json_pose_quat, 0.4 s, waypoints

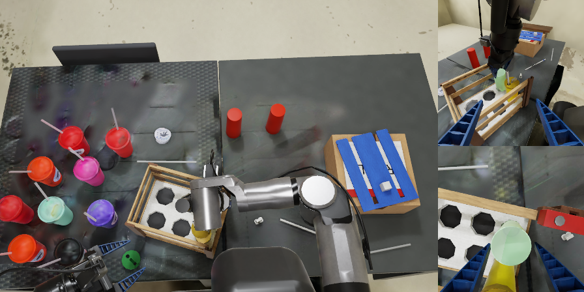R 358 53 152, 26 -2 -97, -7 -100 0, 65. L 183 249 317, 50 -80 -34, -85 -53 0, 75. Camera 67 30 1308, 38 -1 -92, -3 -100 -1
{"right": {"position": [0.358, 0.053, 0.152], "rotation": [0.003, 0.991, -0.035, 0.132], "gripper": 0.065}, "left": {"position": [0.183, 0.249, 0.317], "rotation": [0.279, 0.715, -0.398, 0.503], "gripper": 0.075}}

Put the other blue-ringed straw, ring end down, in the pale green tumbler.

{"right": {"position": [0.347, 0.032, 0.193], "rotation": [-0.005, 0.991, 0.055, 0.119], "gripper": 0.064}, "left": {"gripper": 0.076}}
